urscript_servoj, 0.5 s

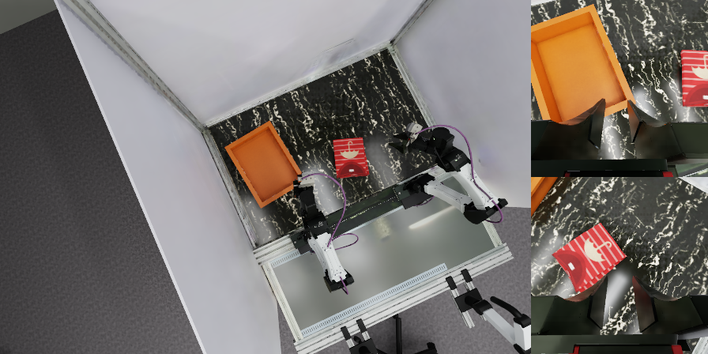R joints 10 54 52 -34 -21 -14, 271 -208 224, 69 48 -54, 57 -82 0, 39. L joints -4 53 52 -33 11 7, 284 262 227, 81 -23 -54, -28 -96 0, 33. Camera 289 420 1354, 7 -2 -100, -42 -91 -1
servoj([0.1682, 0.9436, 0.9135, -0.5859, -0.3685, -0.2440]) # right
rq_move(135) # right
servoj([-0.0624, 0.9225, 0.9108, -0.5724, 0.1937, 0.1154]) # left
rq_move(153) # left

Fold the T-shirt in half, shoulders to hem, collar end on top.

halt
